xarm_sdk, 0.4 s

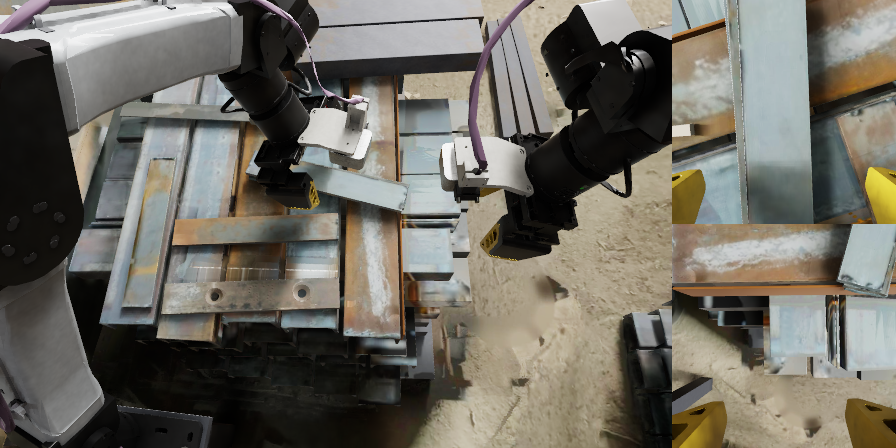R 278 -124 99, -6 41 -91, 100 9 -2, 61. L 354 77 45, -11 -39 -92, -98 21 3, 84. Camera 52 -2 554, 41 9 -91, 11 -99 -5
right.set_servo_cartesian([278.4, -124.2, 99.5, -178.8, -24.2, 94.8])
right.set_gripper_position(547)
left.set_servo_cartesian([353.6, 76.9, 44.9, 178.2, -23.6, -101.6])
left.set_gripper_position(753)

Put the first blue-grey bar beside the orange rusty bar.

right.set_gripper_position(559)
left.set_servo_cartesian([355.7, 76.5, 35.9, 179.2, -24.4, -102.7])
left.set_gripper_position(749)
